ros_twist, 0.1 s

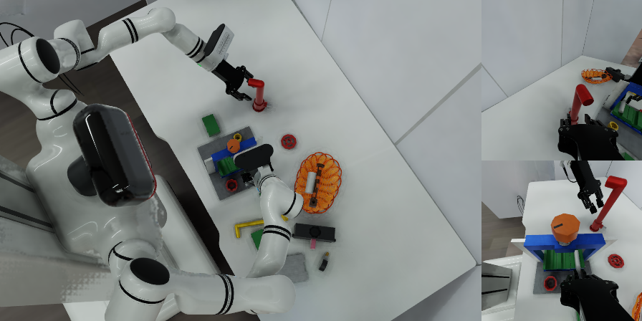R 332 -33 55, 5 50 -87, 99 -11 0, 12. L 432 162 91, 46 -61 -64, -80 -61 1, 38. Camera 144 -314 1347, 13 24 -96, 87 -49 -1

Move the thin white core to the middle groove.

right_twist: {linear: {x: -0.005, y: 0.002, z: 0.061}, angular: {x: -0.02, y: 0.01, z: 0.01}}
right_gripper: {position: 0.000}
left_twist: {linear: {x: 0.000, y: 0.000, z: 0.000}, angular: {x: 0.00, y: 0.00, z: 0.00}}
left_gripper: {position: 0.037}
